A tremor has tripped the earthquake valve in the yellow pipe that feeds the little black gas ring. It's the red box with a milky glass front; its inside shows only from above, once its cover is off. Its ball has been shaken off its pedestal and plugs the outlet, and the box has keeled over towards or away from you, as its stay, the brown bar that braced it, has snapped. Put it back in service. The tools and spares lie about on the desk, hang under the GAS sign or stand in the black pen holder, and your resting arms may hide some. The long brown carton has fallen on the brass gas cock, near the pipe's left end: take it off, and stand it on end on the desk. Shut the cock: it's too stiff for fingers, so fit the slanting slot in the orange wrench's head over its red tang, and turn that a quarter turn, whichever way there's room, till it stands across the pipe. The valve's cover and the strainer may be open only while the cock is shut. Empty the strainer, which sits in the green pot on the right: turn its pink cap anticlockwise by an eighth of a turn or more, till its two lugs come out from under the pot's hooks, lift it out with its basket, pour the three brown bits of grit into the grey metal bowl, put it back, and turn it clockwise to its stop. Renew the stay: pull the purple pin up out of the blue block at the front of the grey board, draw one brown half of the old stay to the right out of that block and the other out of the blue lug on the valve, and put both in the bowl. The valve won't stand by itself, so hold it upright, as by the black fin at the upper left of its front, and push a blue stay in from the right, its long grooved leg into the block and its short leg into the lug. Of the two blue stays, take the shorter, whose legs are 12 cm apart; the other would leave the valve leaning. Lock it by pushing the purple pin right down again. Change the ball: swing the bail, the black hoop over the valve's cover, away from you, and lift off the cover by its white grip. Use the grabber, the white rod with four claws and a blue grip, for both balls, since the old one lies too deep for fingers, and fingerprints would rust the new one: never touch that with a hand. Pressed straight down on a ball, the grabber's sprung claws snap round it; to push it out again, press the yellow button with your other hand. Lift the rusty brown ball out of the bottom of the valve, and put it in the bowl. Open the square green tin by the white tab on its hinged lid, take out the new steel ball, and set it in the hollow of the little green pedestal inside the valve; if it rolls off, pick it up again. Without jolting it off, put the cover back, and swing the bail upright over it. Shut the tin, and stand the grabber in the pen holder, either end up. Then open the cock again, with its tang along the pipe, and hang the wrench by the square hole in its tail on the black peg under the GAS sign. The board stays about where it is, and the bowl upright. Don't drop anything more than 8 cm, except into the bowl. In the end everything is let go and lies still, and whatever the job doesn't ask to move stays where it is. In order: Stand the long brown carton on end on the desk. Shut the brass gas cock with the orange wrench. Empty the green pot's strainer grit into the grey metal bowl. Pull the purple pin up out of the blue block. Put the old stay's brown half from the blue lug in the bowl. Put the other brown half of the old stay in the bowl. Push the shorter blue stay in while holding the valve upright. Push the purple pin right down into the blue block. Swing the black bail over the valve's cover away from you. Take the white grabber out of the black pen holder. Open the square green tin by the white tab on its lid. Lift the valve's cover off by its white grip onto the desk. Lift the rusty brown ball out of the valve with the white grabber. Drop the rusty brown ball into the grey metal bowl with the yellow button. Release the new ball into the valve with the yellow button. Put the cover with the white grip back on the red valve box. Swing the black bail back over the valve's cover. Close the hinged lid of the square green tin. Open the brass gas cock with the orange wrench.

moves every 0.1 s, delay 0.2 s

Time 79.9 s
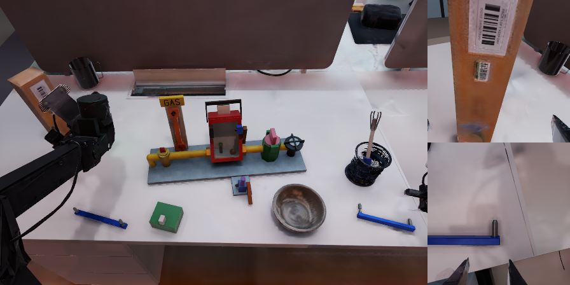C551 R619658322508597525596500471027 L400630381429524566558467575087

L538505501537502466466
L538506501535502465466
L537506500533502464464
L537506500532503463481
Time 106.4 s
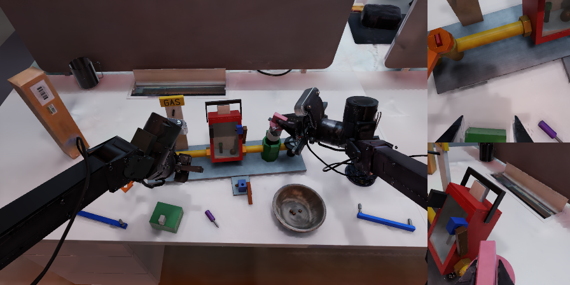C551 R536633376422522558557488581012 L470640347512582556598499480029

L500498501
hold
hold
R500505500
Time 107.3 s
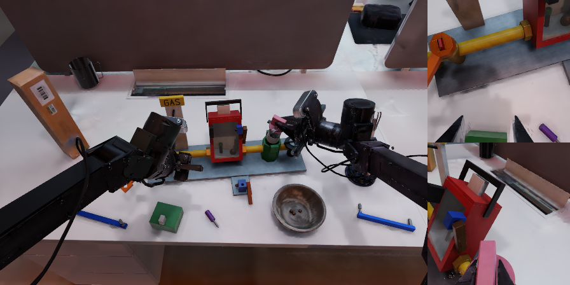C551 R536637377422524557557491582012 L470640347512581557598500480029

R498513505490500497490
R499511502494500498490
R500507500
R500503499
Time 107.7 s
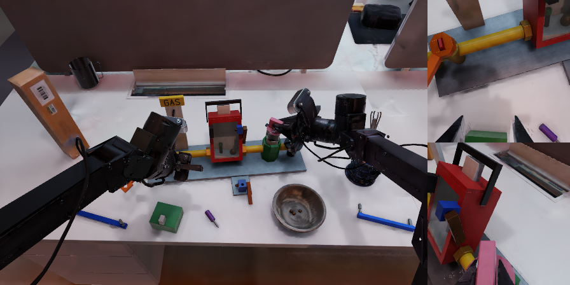C551 R535641380422534553556500583012 L470640347512581557598500480029

hold
hold
hold
hold
hold
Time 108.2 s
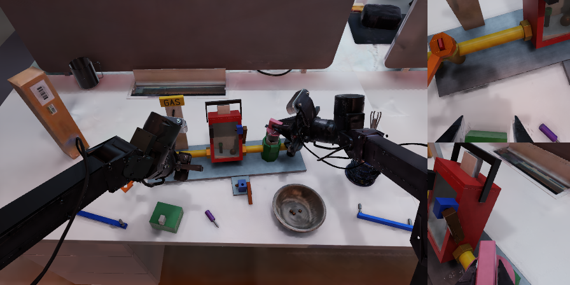C551 R535642380422535553556500583012 L470640347512581557598500480029

hold
R500510501
R500519502501500500490
R500527501
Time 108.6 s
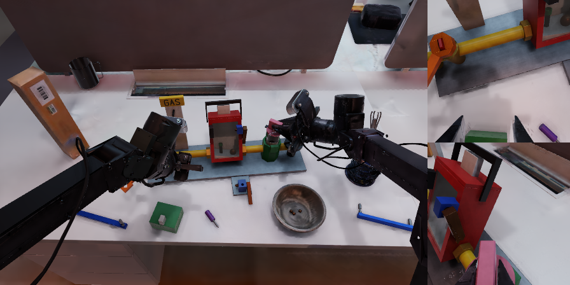C551 R535642380422535553556500583012 L470640347512581557598500480029

R500529501
R500521501
R500515501500500500490
R500507501
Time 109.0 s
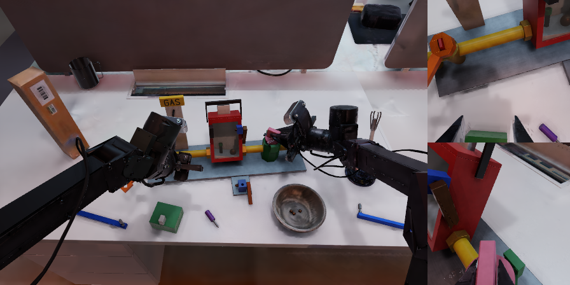C551 R535652380422535552556500583012 L470640347512581557598500480029

R501505500
R502504504500511500490
R504503507500522500490
R505503507500530500490
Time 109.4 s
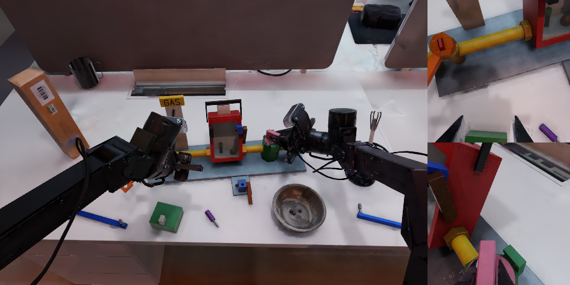C551 R535653380423533554558500582012 L470640347512581557598500480029

R506503507499533500490
R508502506499535501490
R509502505499535501490
R509501504498535502490
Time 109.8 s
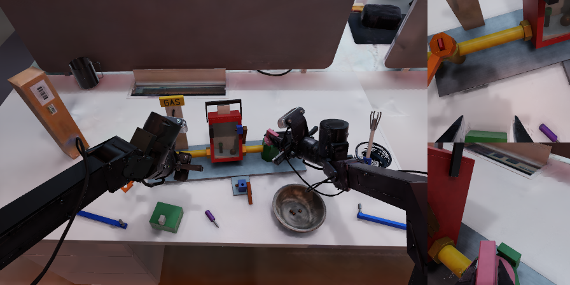C551 R535653380446534577582500557012 L470640347512581557598500480029

R509501503498534504490
R509501502498531505490
R508500501499529506490
R505500501499520505490
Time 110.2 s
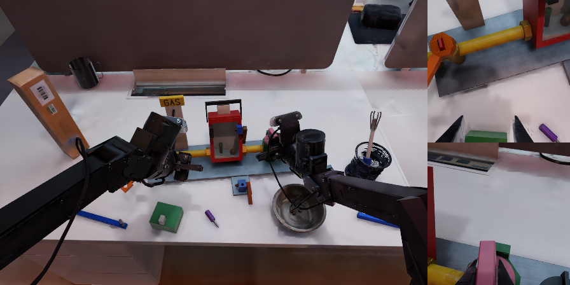C551 R535653380479535591597501522012 L470640347512581557598500480029

R502500501500513503490
R502501500500507503490
R501500500500504503490
R501500501500502502523
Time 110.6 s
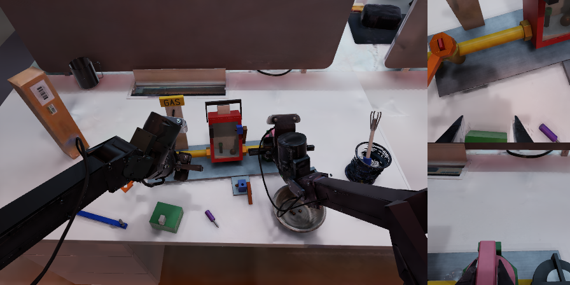C551 R536653380494535593600503505012 L470640347512581557598500480029

R501500501500502502523
R501500500500502502517
R502501500
R502501500
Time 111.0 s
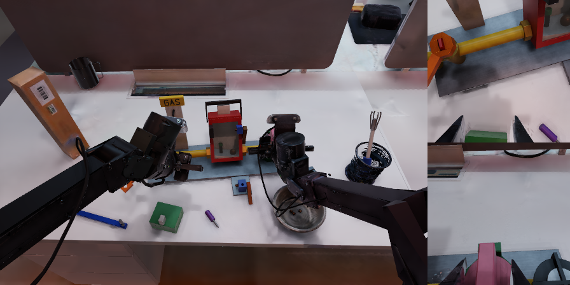C551 R536653380495535594600505503033 L470640347512581557598500480029

hold
hold
R502495491502494499500
R503489481505487498500
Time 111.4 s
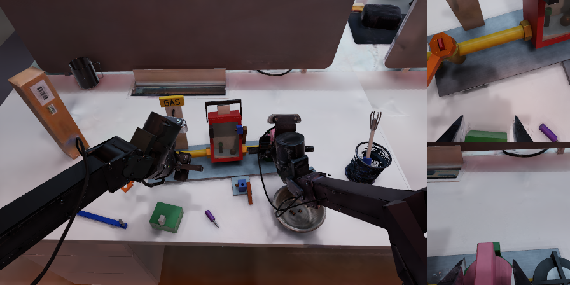C551 R536653380496535594600505503033 L470640347512581557598500480029

R494472479511488498500
R484457482516493499500
R462468488520501500487
R449485494522508502487
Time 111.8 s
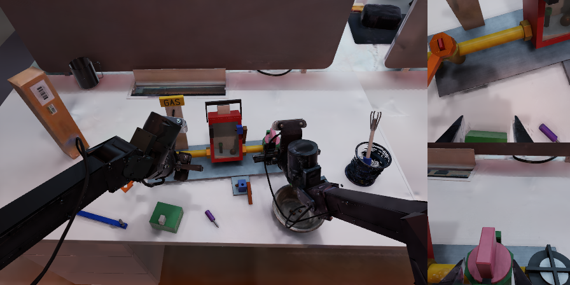C551 R535649374487529595599503513033 L470640347512581557598500480029

R455509497515508501493
R469516499510505500500
R488507502506503500500
R497499501503502500500
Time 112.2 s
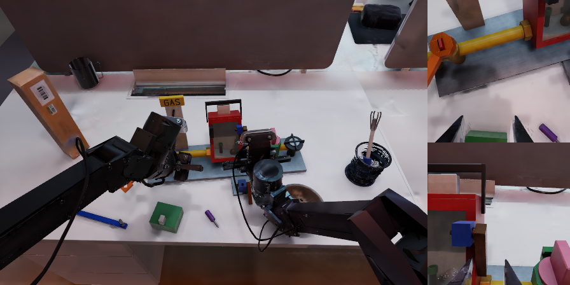C551 R517648372491509599600499509021 L470640347512581557598500480029

R500493501
R500495500
R500497500
R500497500
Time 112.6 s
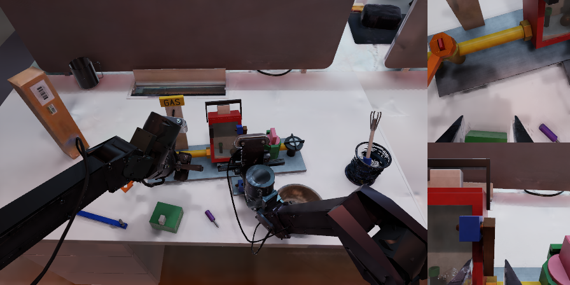C551 R515649372494506600600499507021 L470640347512581557598500480029

R500497500
R499498500
R500498500
hold
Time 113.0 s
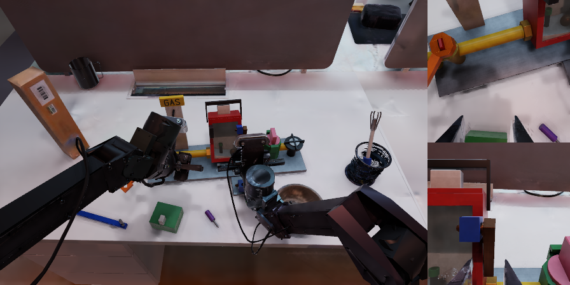C551 R515649372494505600600499507021 L470640347512581557598500480029

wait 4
R499500504
R499501509
R499503513
R499508513
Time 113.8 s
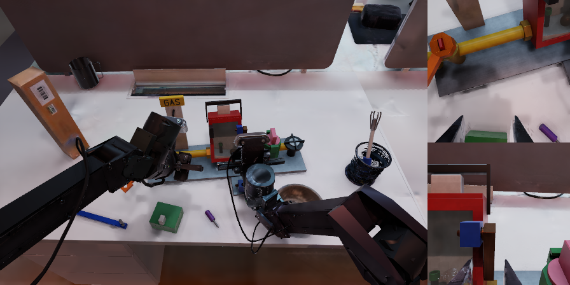C551 R515647373494504600600500506021 L470640347512581557598500480029

R498508512
R498508513498498499500
R499507513497497499480
R498508511497496499480
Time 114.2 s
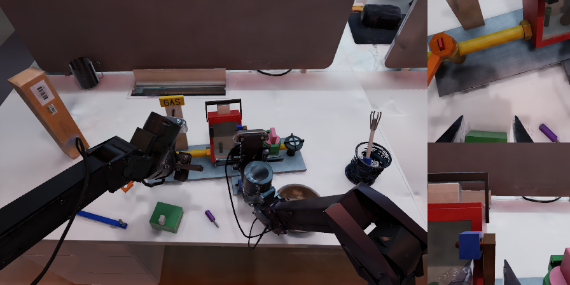C551 R515647375496502600600500504020 L470640347512581557598500480029

R504507510497498499492
R505505506
R500503501
R498504500
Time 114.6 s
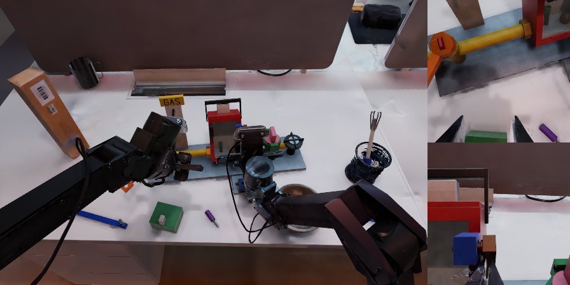C551 R516648378493504600600500507000 L470640347512581557598500480029

R499504500
R499503500
R499503500
R499502500
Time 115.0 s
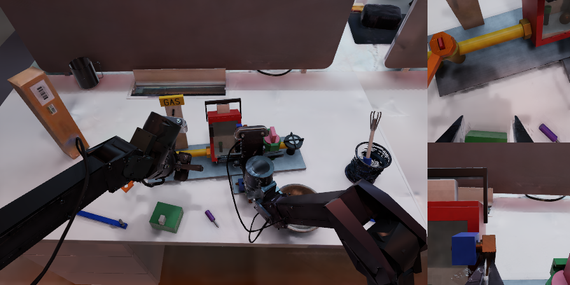C551 R515648378493504600600500507000 L470640347512581557598500480029

hold
hold
hold
R502502490
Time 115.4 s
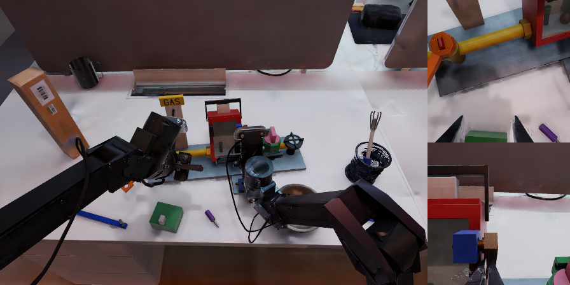C551 R515649378493505600600500507000 L470640347512581557598500480029

R505503479498499500500
R506487486492497507537
R507468499487496516537
R505474504478496526537
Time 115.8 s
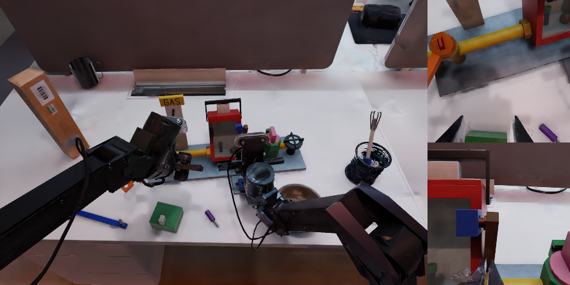C551 R516649373491510599600502508011 L470640347512581557598500480029

R504492502471496531517
R502505499466498533506
R501505498465501533500
R502502498465506532500
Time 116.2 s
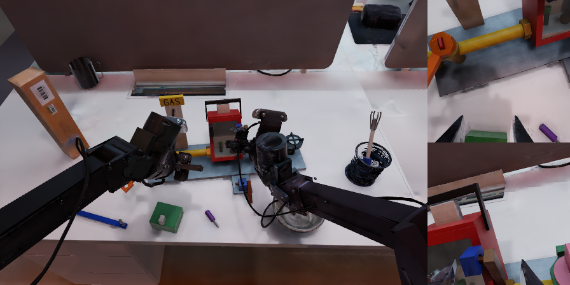C551 R518640375482529594593535507047 L470640347512581557598500480029

R502502497465508531500
R502505497465511529500
R503509496464513528500
R503510496463515526500
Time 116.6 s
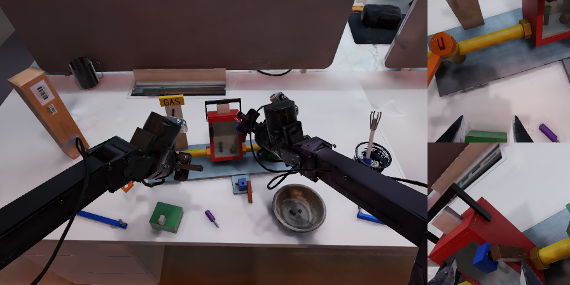C551 R518639376469557576566571474047 L470640347512581557598500480029

R503508497464517525500
R502509497464518524500
R502510497464519523500
R502507498472515517500
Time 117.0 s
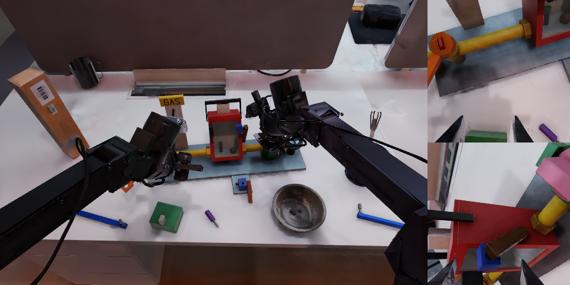C551 R519641377461573556531567433047 L470640347512581557598500480029

R503505500480511512500
R501502499490506506500
R501501498496502502500
R500500498
